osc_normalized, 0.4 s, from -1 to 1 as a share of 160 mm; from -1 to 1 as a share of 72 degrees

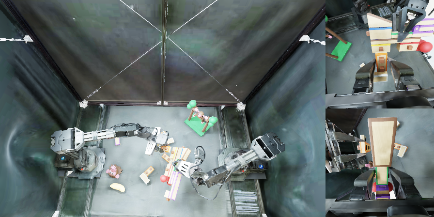R -47 -75 238, 44 54 -72, -24 -70 -68, 31. L 34 -19 245, -24 -68 -70, -95 32 1, 30. Camera -223 8 1241, 45 -1 -89, 1 -100 2

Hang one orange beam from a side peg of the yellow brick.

[-0.002, -0.002, 0.000, 0.000, 0.000, 0.000, 1.00, -0.003, -0.001, -0.003, 0.000, 0.000, 0.000, 1.00]
